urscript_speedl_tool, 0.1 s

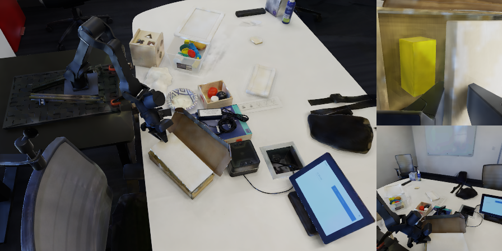R -90 948 665, 46 75 -48, 52 -66 -53, 14. Camera 1045, 1 79 62, 100 -1 0

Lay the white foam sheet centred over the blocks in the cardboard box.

speedl(in_tool([-0.002, -0.059, 0.033, 0.18, -0.01, -0.01]), a=5)
rq_move(225)
